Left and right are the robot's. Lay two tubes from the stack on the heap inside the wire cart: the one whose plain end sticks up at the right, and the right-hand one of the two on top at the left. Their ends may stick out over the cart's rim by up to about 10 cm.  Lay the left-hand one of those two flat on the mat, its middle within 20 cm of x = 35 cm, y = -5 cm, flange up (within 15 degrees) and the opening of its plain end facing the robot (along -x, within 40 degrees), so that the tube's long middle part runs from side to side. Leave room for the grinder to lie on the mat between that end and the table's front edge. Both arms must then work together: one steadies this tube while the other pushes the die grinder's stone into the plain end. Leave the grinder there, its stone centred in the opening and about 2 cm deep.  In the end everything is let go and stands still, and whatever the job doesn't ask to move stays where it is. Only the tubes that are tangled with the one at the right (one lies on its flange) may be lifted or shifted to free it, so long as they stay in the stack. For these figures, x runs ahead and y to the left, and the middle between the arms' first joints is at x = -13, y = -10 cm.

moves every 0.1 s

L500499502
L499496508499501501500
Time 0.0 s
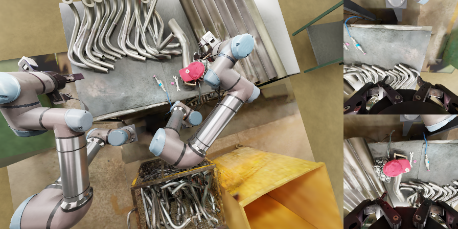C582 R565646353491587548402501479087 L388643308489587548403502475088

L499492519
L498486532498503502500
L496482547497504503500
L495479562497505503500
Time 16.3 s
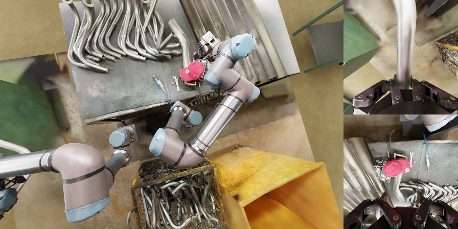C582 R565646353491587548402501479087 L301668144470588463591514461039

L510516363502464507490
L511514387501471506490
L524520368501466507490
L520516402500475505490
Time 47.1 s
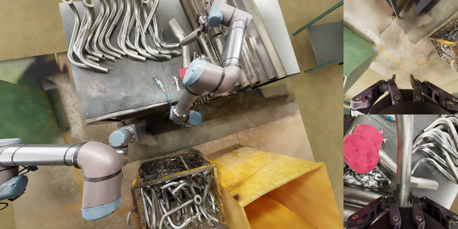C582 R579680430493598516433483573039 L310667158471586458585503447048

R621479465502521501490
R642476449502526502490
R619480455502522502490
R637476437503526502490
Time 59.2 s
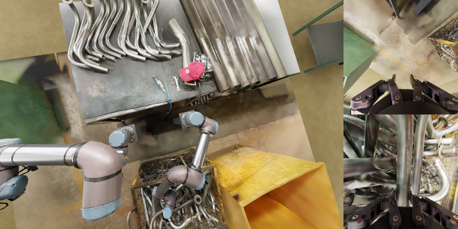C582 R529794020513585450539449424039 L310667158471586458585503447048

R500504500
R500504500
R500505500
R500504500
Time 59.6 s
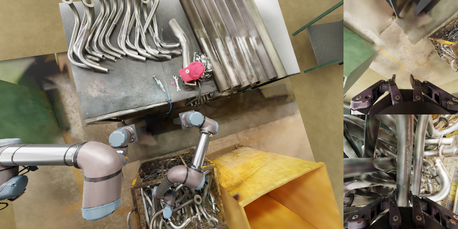C582 R529795020513585450539449424039 L310667158471586458585503447048

R500504500
R500505500
R499504500
R499504500
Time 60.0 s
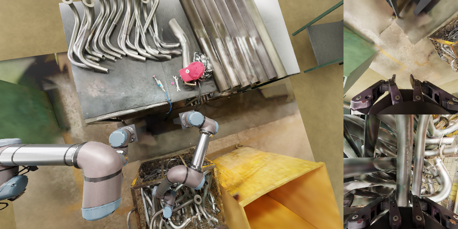C582 R529796020513585450539449424039 L310667158471586458585503447048

R499504500
R500504501
R500504501
R500505501
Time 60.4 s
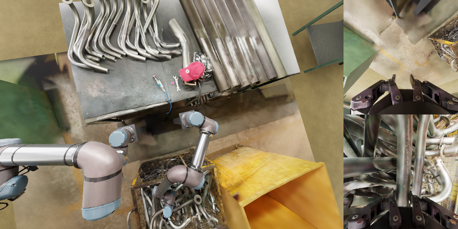C582 R529796020513585450539449424039 L310667158471586458585503447048

R500504501
R500505501
R500505501
R499504500
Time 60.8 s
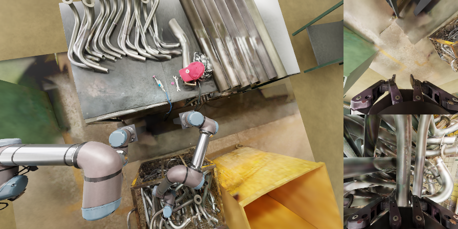C582 R529797020513585450539449424039 L310667158471586458585503447048

R499504500
R499504500
R500504501
R500505501
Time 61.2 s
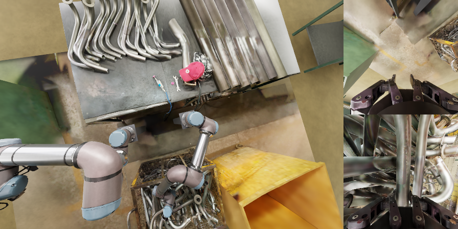C582 R529797020513585449539448424039 L310667158471586458585503447048

R500506502
R500506502
R500507502
R500508502
R500500500
R500500500500500500490
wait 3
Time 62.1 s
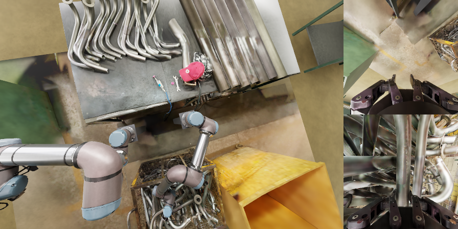C582 R529797019513585449540448424039 L310667158471586458585503447048

R500500501500500500519
R500500501500500500519
R500500501500500500519
R500499502500500500519
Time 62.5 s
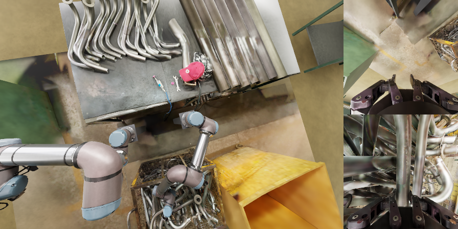C582 R529797019513585449540448424046 L310667158471586458585503447048

R499495504500500500519
R498491507500500500505
R497483511
R495476515
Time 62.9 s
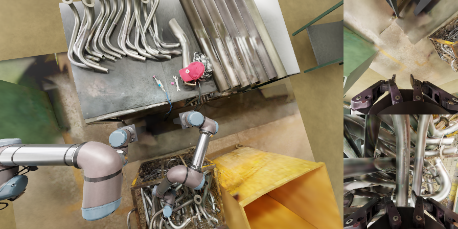C582 R529796020513585449540448424058 L310667158471586458585503447048

R494459517
R494444519
R495431515500500500494
R496423510500500500494
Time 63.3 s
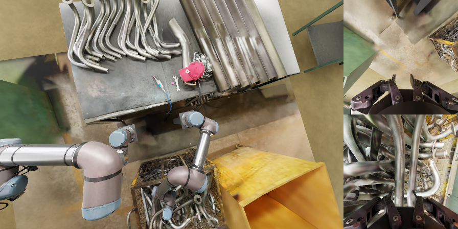C582 R528783025513585448540448424058 L310667158471586458585503447048

R498419507501500500494
R499418504
R499437502
R499458502
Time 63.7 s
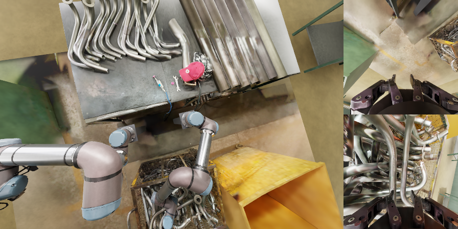C582 R528766026513585449540448424052 L310667158471586458585503447048

R499476501
R499489501
R499495501
hold
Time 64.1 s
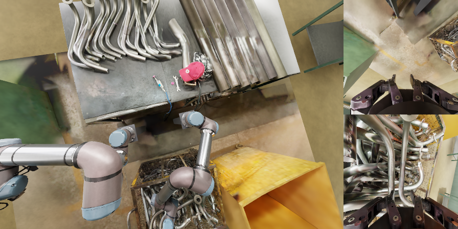C582 R528760026513585449540448424052 L310667158471586458585503447048

hold
hold
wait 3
R507499499
R526491498500498499500
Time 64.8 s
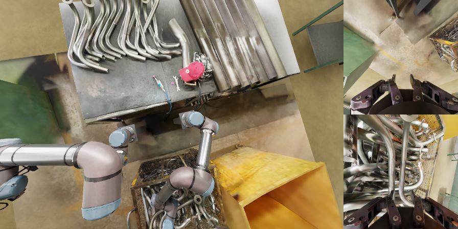C582 R528759026513585449540449424052 L310667158471586458585503447048

R556480498501495499500
R595464499502491498500
R634449504503488498500
R615457505503490498500
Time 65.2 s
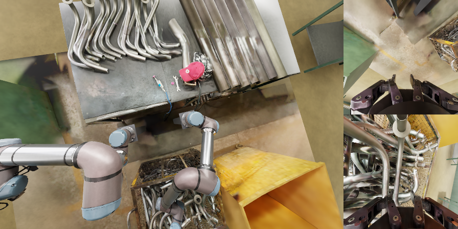C582 R547752025517586451544449426052 L310667158471586458585503447048

R644446515503487498500
R609459514503490499500
R645447528504487498500
R613458524503489499500
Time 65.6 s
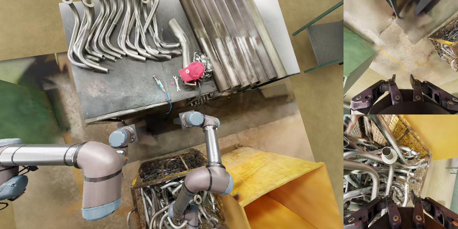C582 R577741029523587456550450429052 L310667158471586458585503447048

R653444544504485498500
R620455538503488499500
R590467531502491499500
R625453553504488499500
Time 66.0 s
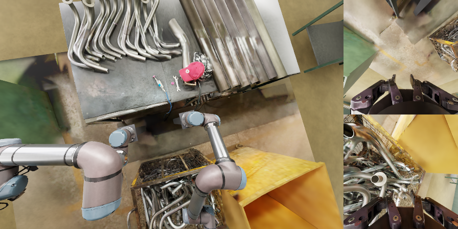C582 R604731036528587460556452433052 L310667158471586458585503447048

R598463544503491499500
R648444580505485499500
R618455567504488500500
R590466554503490500500
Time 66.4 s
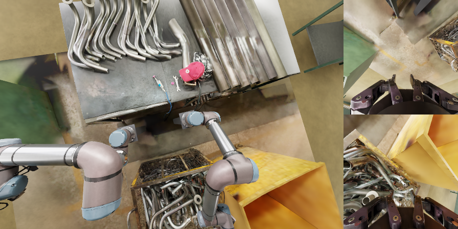C582 R636719051532589466563453437052 L310667158471586458585503447048

R620452587504486500500
R594463571503489500500
R635444619505483500500
R606455598504487500500
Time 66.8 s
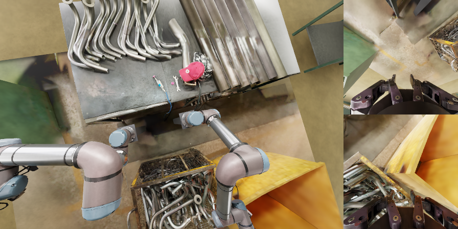C582 R662709070535589473569455443052 L310667158471586458585503447048

R580466577503490500500
R600455617504486501500
R576465594503489501500
R560472577503491501500
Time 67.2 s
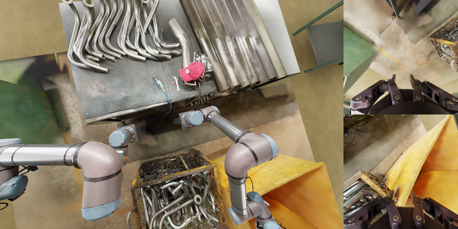C582 R682700090537590478574457448052 L310667158471586458585503447048

R579460623504486501500
R562469601503488501500
R582454660505482502500
R562463630504486501500
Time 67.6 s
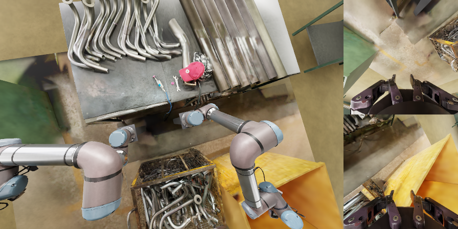C582 R701690120538591486580459456052 L310667158471586458585503447048

R545473601503489501500
R547465641504485502500
R534473611503488502500
R537462667504483503500
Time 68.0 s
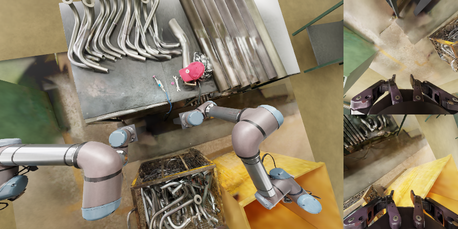C582 R713682150538592493585462464052 L310667158471586458585503447048

R526471634503486502500
R517479602503490502500
R510474636503486503500
R505480606503489502500
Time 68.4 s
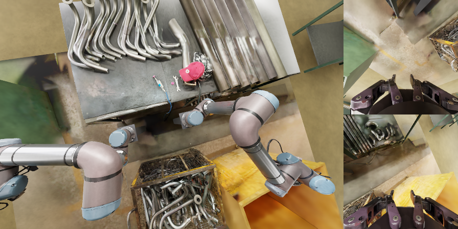C582 R718675180537593500589464473052 L310667158471586458585503447048

R496473654503484503500
R493479622503487503500
R479476654503483504500
R480482618502487503500
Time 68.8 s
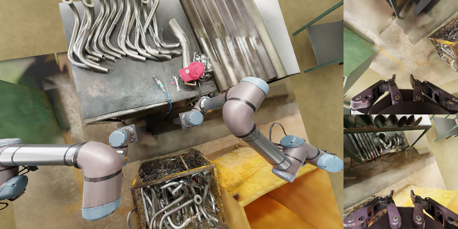C582 R717670213534594506593467483052 L310667158471586458585503447048

R465481641502484504500
R470486606502488503500
R455485624502485504500
R441486632502483504500
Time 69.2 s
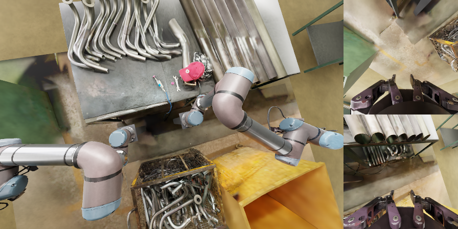C582 R710665243531594512595470494052 L310667158471586458585503447048

R450489606502486503500
R441491607501486504500
R437493598501486504500
R436494591501487504500
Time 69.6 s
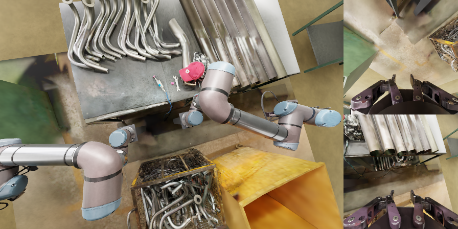C582 R696663269526595516596473505052 L310667158471586458585503447048

R440496578501488503500
R453498558501491503500
R468499537500494502500
R481500521500497501500
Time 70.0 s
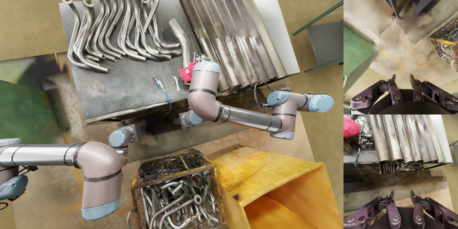C582 R684662285522596519596475513052 L310667158471586458585503447048

R490500511
R495500506
R498500503
R499501502
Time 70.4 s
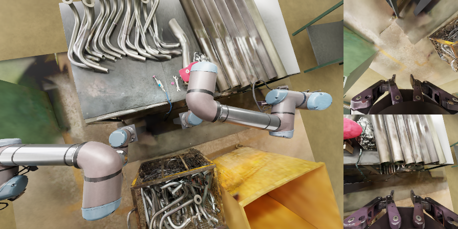C582 R683662286522596519596475514052 L310667158471586458585503447048

hold
L495499504500501500500
L481498516500506498500
L459497537499515496500
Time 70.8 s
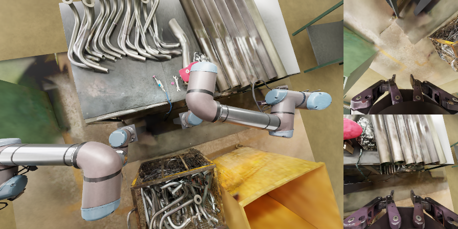C582 R682662287522596519596475514052 L309667159471586458584502446048

L433495564498525494500
L409496597496536492500
L423497584496530493500
L410499613495538492500
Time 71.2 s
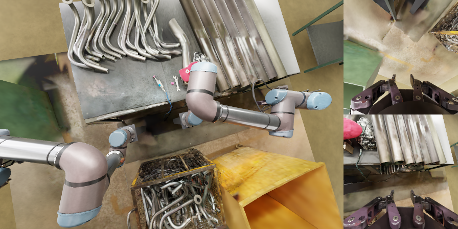C582 R683662287522596519596475514052 L293666174467587463571497430048

L434500588496529494500
L421503625495538492500
L441503599496530494500
L429508645494541492500
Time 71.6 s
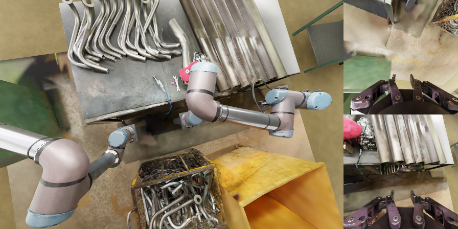C582 R683662287522596519596475514052 L274666202462588470546490412048

L447508615495532494500
L440514665492543493500
L457512631494534495500
L470510600495525496500
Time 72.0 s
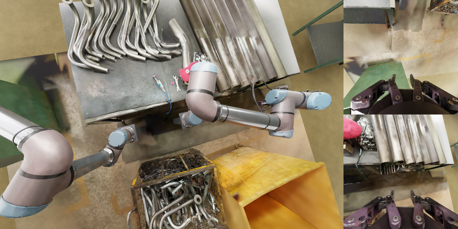C582 R683662287522596519596475514052 L260669235459588478516483403048

L471517645493536495500
L480514615495528496500
L484525680492543494500
L491521646494535496500
